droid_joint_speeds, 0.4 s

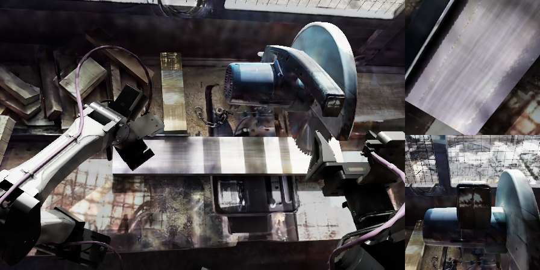R joints -27 59 89 -47 -46 -12, 274 -232 503, 92 35 -19, 35 -94 0, 89. L joints -12 80 55 -53 6 22, 266 156 132, 20 -15 -97, -58 -82 1, 88. Camera -10 -6 968, 41 0 -91, 30 -95 13

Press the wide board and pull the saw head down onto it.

[0.00, 0.00, -0.01, 0.01, 0.00, 0.00, 0.00, 0.00, -0.01, 0.00, 0.00, 0.01, 0.00, 0.00]
